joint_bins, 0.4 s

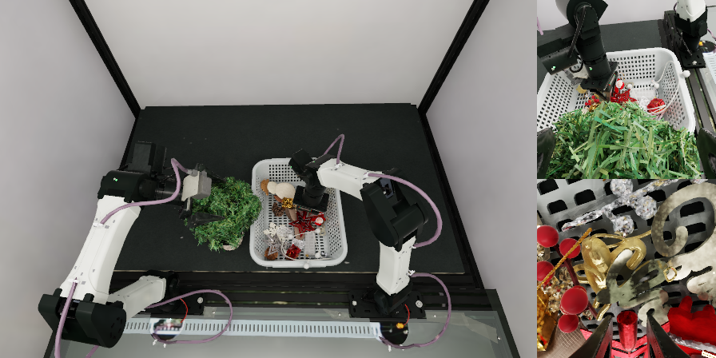R joints 34 109 72 -51 -7 49, 274 -93 25, -3 12 -99, -25 -96 -11, 22. L joints -8 61 65 -68 61 70, 178 132 285, 9 -90 -43, -99 -4 -14, 93. Camera -182 -16 941, 54 4 -84, 2 -100 -4

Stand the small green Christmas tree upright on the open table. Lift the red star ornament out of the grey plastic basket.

128 129 129 127 127 128 58 128 128 127 129 129 128 255
